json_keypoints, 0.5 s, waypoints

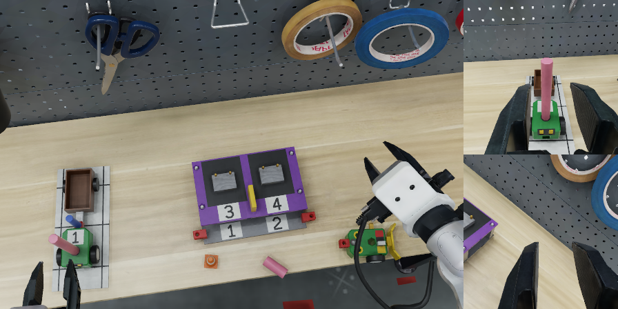R 312 -155 169, 87 30 -38, 46 -75 47, 27. L 216 270 126, 98 -1 -18, -1 -100 0, 33. Camera 107 55 787, 35 -3 -94, -10 -100 0
{"right": {"points": [207.3, -190.2, 215.1, 301.3, -136.9, 157.9, 323.1, -172.5, 180.0]}, "left": {"points": [98.3, 271.2, 147.3, 216.3, 243.9, 126.1, 216.6, 296.8, 126.0]}}

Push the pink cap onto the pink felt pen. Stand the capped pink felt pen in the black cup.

{"right": {"points": [140.1, -99.9, 125.5, 180.3, -22.1, 40.1, 215.2, -54.2, 40.4]}, "left": {"points": [98.3, 271.1, 147.3, 216.3, 244.5, 126.1, 216.6, 296.2, 126.0]}}
